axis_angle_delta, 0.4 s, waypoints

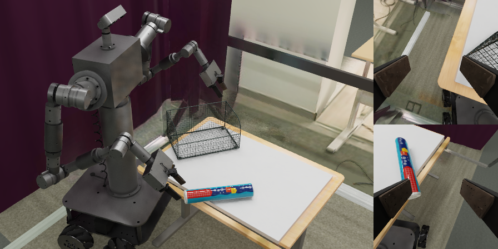R 426 -368 150, 67 11 -74, 16 -99 0, 78. L 373 432 148, 58 -1 -82, 0 -100 1, 78. Camera 857 -1477 1270, -28 78 -56, 94 34 0

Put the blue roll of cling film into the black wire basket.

right position: 9.5 13.1 -0.8; rotation: -0.16 0.53 0.83 20.0
